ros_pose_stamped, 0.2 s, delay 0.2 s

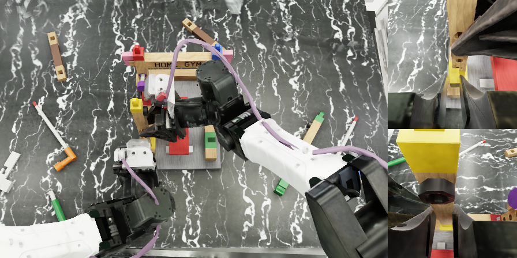R 302 76 140, -8 96 -26, 100 8 -2, 20. L 268 81 89, 97 9 -23, 10 -100 0, 13. Camera 61 -27 803, 34 0 -94, 4 -100 2
right_pose: {position: {x: 0.3022, y: 0.0763, z: 0.1405}, orientation: {x: -0.544, y: -0.578, z: -0.406, w: 0.454}}
right_gripper: {position: 0.0200}
left_pose: {position: {x: 0.2676, y: 0.0814, z: 0.0887}, orientation: {x: -0.782, y: -0.037, z: -0.622, w: 0.030}}
left_gripper: {position: 0.0126}

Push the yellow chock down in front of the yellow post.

right_pose: {position: {x: 0.3052, y: 0.0767, z: 0.1397}, orientation: {x: -0.545, y: -0.578, z: -0.413, w: 0.445}}
right_gripper: {position: 0.0074}
left_pose: {position: {x: 0.2784, y: 0.0779, z: 0.0852}, orientation: {x: -0.786, y: -0.029, z: -0.617, w: 0.018}}
left_gripper: {position: 0.0000}
